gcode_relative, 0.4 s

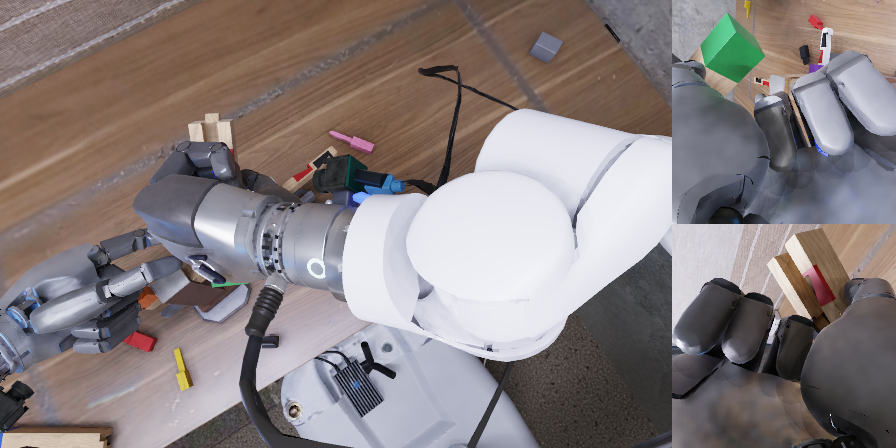R 557 25 372, 68 -20 -70, -42 -90 -15, 34, tips -23 -143 236, -20 -182 236, -4 -138 138, 19 -142 130, 32 -145 124. L 517 106 344, -42 -90 -14, 48 -9 -87, 58, tips -55 135 231, -53 201 232, -18 138 131, 4 142 127, 22 145 123. Camera 386 2 768, 18 -11 -98, -54 -84 0

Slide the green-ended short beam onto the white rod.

T1 G91 G1 X0.0 Y0.0 Z0.0 A0.0 B0.0 C0.0 S0.0
T2 G91 G1 X-9.6 Y-20.0 Z-4.8 A-0.1 B-0.1 C-0.1 S60.0
